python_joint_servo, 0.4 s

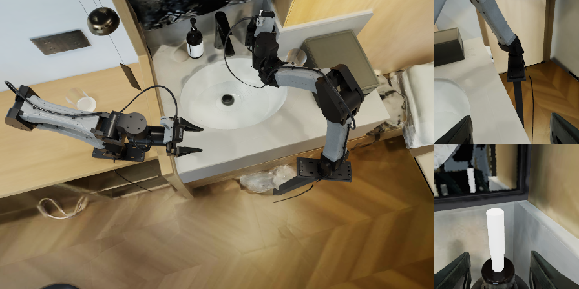R joints 44 116 73 41 41 2, 477 -92 236, 100 5 -3, 5 -100 0, 49. L joints -96 45 31 4 -9 3, -5 77 272, 6 -98 -17, -100 -5 -8, 60. Camera -237 13 980, 30 1 -95, 8 -100 2
right.servo_j([0.767, 2.031, 1.280, 0.710, 0.714, 0.029])
right.gripper.move(0.049)
left.servo_j([-1.667, 0.786, 0.534, 0.075, -0.163, 0.046])
left.gripper.move(0.060)

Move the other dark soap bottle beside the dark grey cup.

right.servo_j([0.767, 2.034, 1.283, 0.710, 0.709, 0.029])
right.gripper.move(0.046)
